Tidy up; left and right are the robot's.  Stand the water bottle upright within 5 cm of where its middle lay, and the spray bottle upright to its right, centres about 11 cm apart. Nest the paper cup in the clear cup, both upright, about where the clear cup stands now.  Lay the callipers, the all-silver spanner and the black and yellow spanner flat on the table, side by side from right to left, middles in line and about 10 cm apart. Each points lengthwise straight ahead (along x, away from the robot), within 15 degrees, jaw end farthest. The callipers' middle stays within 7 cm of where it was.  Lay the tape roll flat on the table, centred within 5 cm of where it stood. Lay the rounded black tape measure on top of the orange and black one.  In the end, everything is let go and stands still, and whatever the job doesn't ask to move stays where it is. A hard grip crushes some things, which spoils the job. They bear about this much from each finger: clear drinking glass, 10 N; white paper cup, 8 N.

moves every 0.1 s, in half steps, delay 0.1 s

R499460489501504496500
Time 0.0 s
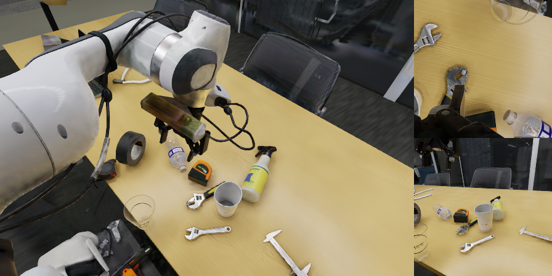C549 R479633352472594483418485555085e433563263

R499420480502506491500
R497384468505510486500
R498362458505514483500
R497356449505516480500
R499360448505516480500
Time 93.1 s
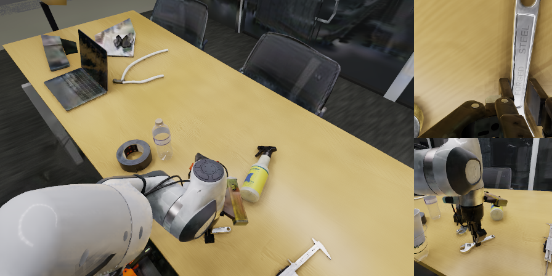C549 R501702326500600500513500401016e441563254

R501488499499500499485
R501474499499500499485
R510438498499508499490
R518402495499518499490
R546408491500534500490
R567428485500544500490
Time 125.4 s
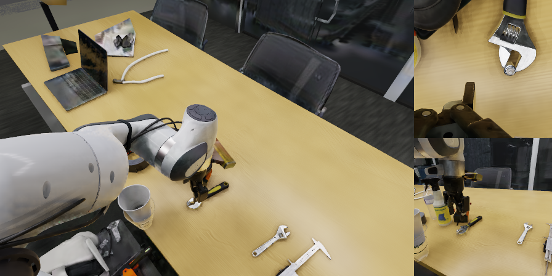C549 R488683350492600499551503414069e436563262

R507500490502496483500
R507496495504500487500
R508494497504502490500
R510492498504502490500
R510494498502502491500
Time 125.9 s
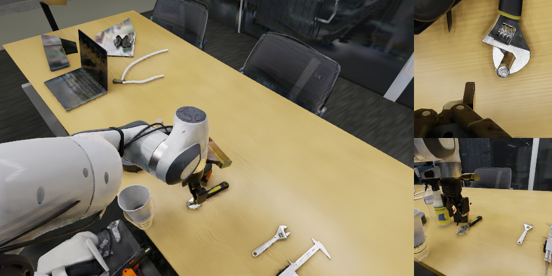C549 R488684349497600499553501415069e435563260

R506494497501502493500
R501496499
hold
hold
hold
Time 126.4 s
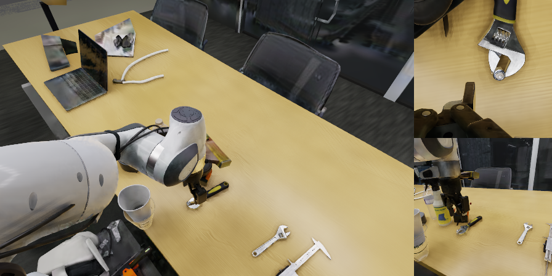C549 R489683349500600500553500415069e434563259

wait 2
R501526501500502500500
R501552501
R501550501
R501558501499504501500
R503556503
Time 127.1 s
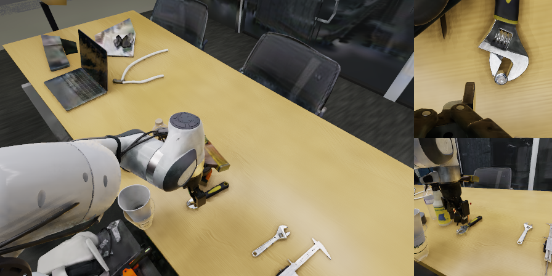C549 R488688349500600501552500414069e435563260

R504556504
R506542503
R506538503
R506532503
R506530503
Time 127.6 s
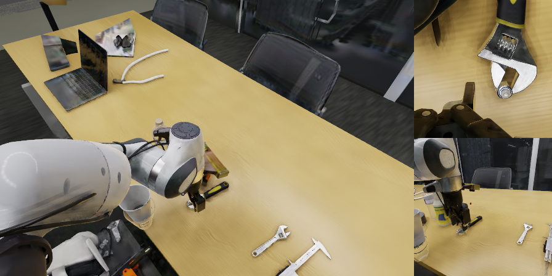C549 R488696349500600500551500414069e438563265

R506530503
R506528503
R506528503
R504528501
R504524501
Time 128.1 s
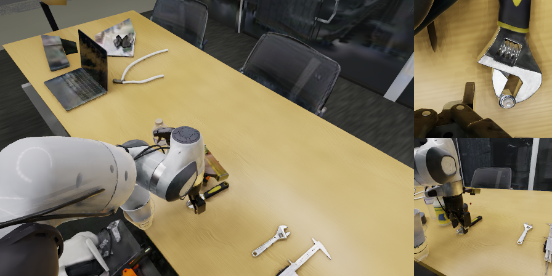C549 R488699349501600500551500414069e439563267

R504518501
R504512501
R504508501
R504508501
R503506503
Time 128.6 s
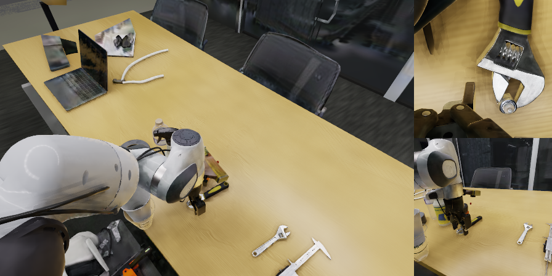C549 R489701349500600500551500414069e440564269

R503506503
R502502504
R503500506
R503498506
R502498504
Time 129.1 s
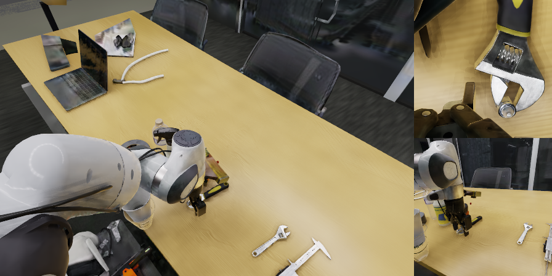C549 R489702349500600500551500414069e440564270

hold
hold
hold
R499500499500498500460
R499500499500498500460
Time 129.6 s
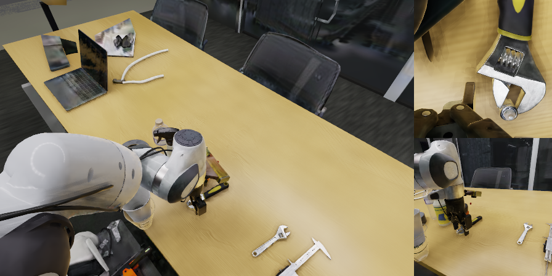C549 R489702349500600500550500413066e440564270

R499500499500498500460
R499500499500498500460
R499500499500498500460
R499500499500498500460
R499488499500500500460
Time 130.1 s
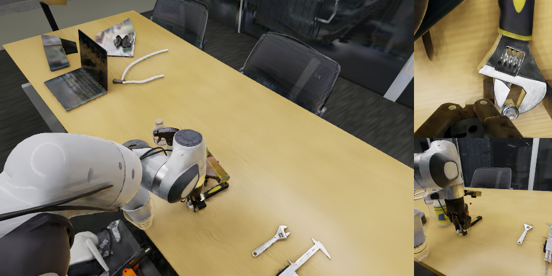C549 R489702349500600500551500414042e440564270

R499476499499500501460
R507438498499508501490
R517400499500516500490
R545406498501528499490
R568428496501540499490
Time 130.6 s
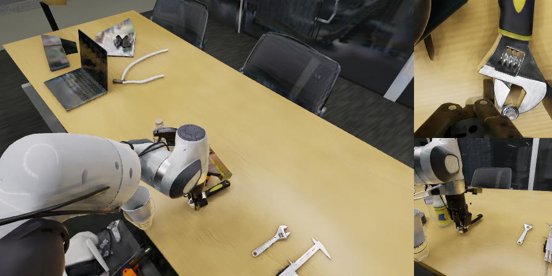C549 R492694350499600500547500412042e440564268

R582460493500548497490
R590486492497552500490
R593500495497554500490
R596504498496556502490
R598506502496556502490
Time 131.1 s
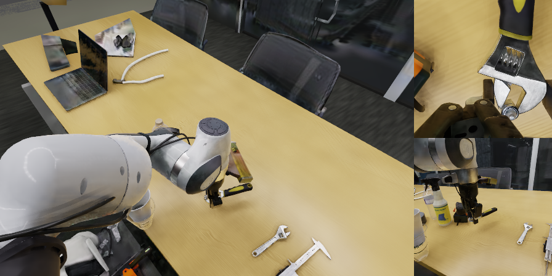C549 R508690347500600501520501402042e442564268

R598504505497558500490
R571502508497590500490
R541500508499622501490
R516496509499640501490
R505494507499608501490
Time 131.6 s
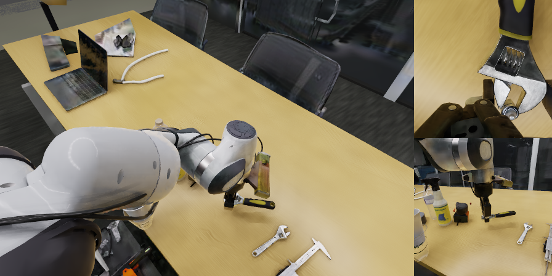C549 R520692347500600501464501407042e448566274

R502490504497614500490
R502490504497628500490
R502492504497642500490
R502492504499612499490
R502492504499618499490
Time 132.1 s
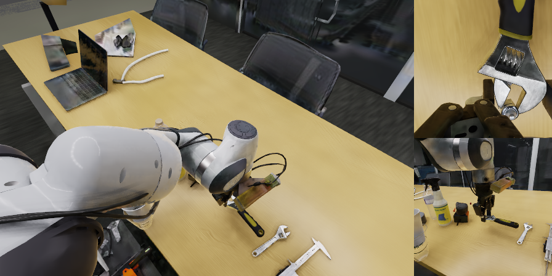C549 R520692348499600500410499456042e448566274

R502492504499626499490
R502492504500604497490
R502492504500612497490
R502492504500622497490
R502492504500600497490
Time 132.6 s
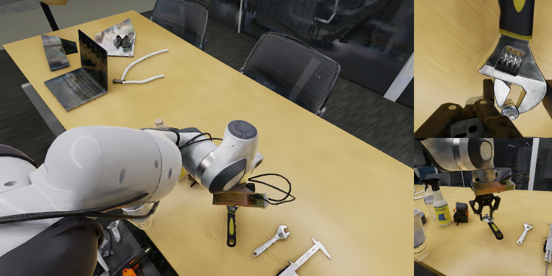C549 R520692347498600500403498524042e448566275

R531494504500580497490
R561496501498564496490
R588500501498560496490
R602504500498558496490
R606508502499556499490
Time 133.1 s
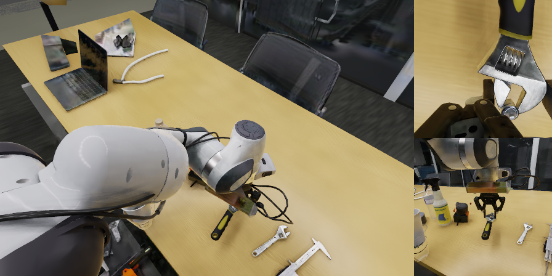C549 R529691347499600501422499562042e451567277

R606510504499552499490
R575506506497538500490
R567510506497534500490
R557512506496532502490
R553512504496530502490
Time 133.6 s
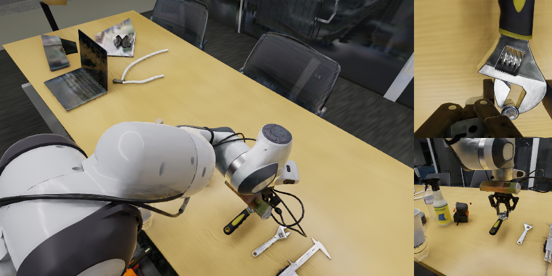C549 R544693347500600502438498579042e458571283

R538508502496522502490
R526516502496516502490
R513520501496510502490
R506522500496508502490
R504520501496508499490
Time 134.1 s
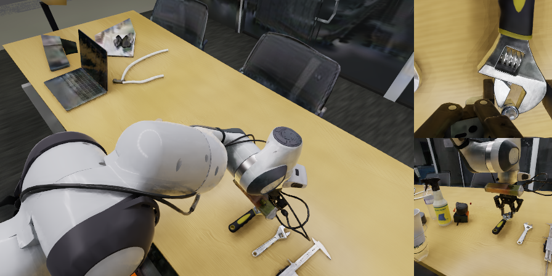C549 R548697347499600501443498582042e462573286

R506518503496506499490
R509518502499506499490
R510518504499506499490
R510518504500506497490
R510512504498506496490
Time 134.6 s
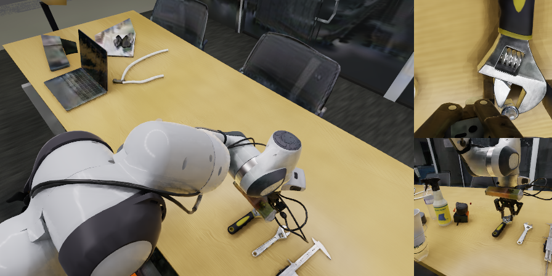C549 R548701347498600501444499583042e463575288

R509504505498504496490
R507500504
R507498504
R506498503
R506498503
R506498503
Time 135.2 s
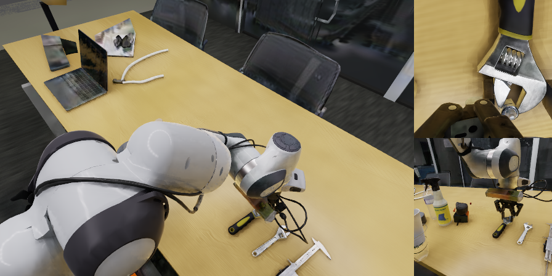C549 R549702347499600501445499583042e464575289

R504498501
hold
hold
hold
R501500496
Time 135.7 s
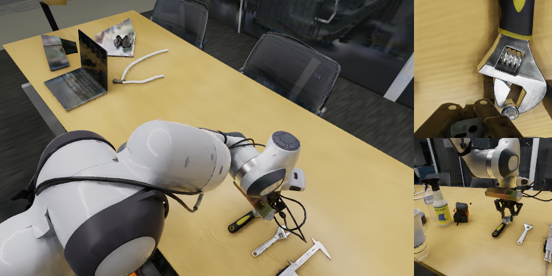C549 R549702347500600500446500584042e464575289

hold
hold
hold
R499500499500500500540
R500500500501500501540
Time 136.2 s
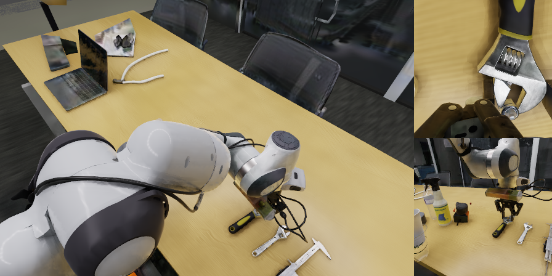C549 R550702347500600500446500584042e464575289

R500500500501500501540
R497500500501500501535
R497460500501500501526
R496418499501500501517
R494380497500500503508
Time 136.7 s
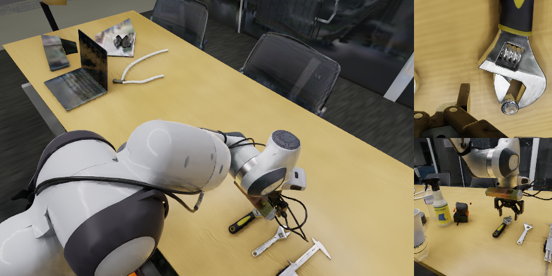C549 R551699348501600501446500584085e463574288

R490354493
R485346492
R484350491
R484398491
R484444491
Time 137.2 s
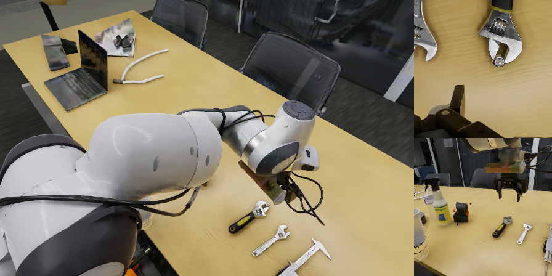C549 R551672348501600502446499584085e457570281

R485484492
R488502492
R490506493
R490506493
R493504496
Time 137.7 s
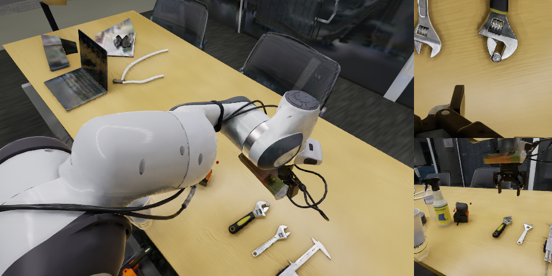C549 R550670347500600501446499584085e456569279

R494502497
hold
hold
hold
hold
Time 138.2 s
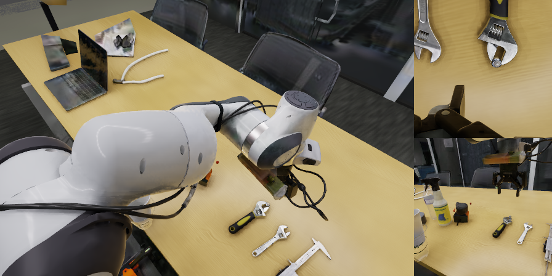C549 R549670347499600500446500584085e456569279

hold
hold
hold
hold
hold
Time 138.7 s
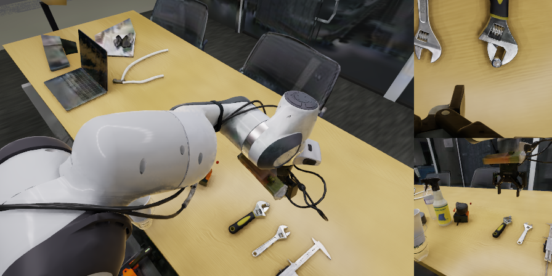C549 R549670347499600500446500584085e456569279

hold
hold
hold
hold
hold
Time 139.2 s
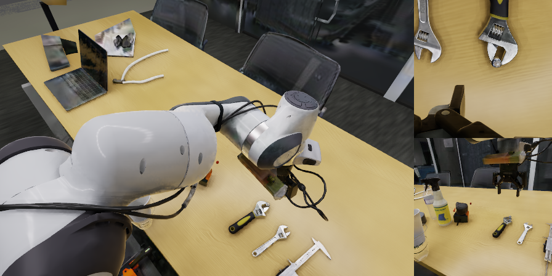C549 R549670347499600500446500584085e456569279

done
